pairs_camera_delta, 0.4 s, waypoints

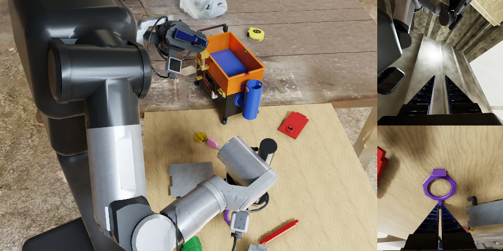R 139 206 1016, 5 49 87, -98 -14 14, 7. L 29 -217 955, 36 34 -87, 87 20 44, 28. Camera 895, 0 -69 -73

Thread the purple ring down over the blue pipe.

R: position x=-1 y=-15 z=-16 rotation rx=+0.1 ry=+0.0 rz=+0.0 grip=-7 | L: position x=+7 y=+11 z=-12 rotation rx=+0.0 ry=-0.1 rz=-0.1 grip=+41
